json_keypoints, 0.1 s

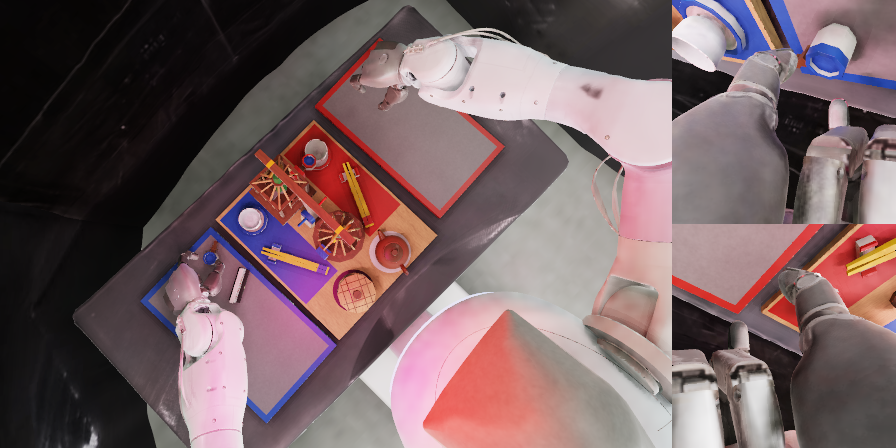R 585 -267 151, 1 1 -100, -100 -5 -1, 43, tips -51 -68 200, -48 -120 200, -25 -78 96, -5 -80 91, 13 -87 81. L 585 270 68, 22 -34 -91, 84 55 0, 43, tips -50 69 198, -49 121 198, -27 76 99, -5 79 94, 13 84 84. Camera 381 40 1010, 6 -6 -100, -69 -73 0
{"right": {"points": [583.7, -268.3, 270.8, 616.0, -265.8, 151.1, 553.5, -269.1, 150.5], "thumb": [-50.8, -68.1, 200.1], "index": [-47.9, -120.1, 200.3], "middle": [-24.8, -77.7, 96.4], "ring": [-4.7, -80.5, 90.6], "little": [13.5, -86.9, 81.4]}, "left": {"points": [558.3, 310.9, 177.3, 611.3, 287.2, 67.7, 558.6, 252.7, 67.8], "thumb": [-49.7, 69.1, 197.6], "index": [-48.7, 120.7, 197.9], "middle": [-26.6, 76.2, 98.7], "ring": [-5.4, 78.5, 93.9], "little": [13.2, 84.2, 83.6]}}

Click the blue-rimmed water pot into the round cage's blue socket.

{"right": {"points": [583.7, -268.1, 270.9, 617.3, -265.5, 151.2, 552.2, -269.0, 150.6], "thumb": [-50.4, -68.9, 200.0], "index": [-47.8, -119.9, 200.3]}, "left": {"points": [559.0, 309.7, 171.3, 613.1, 286.7, 61.6, 558.0, 250.7, 61.7], "thumb": [-49.7, 69.2, 197.6], "index": [-48.4, 120.0, 197.7], "middle": [-26.5, 76.2, 98.8]}}
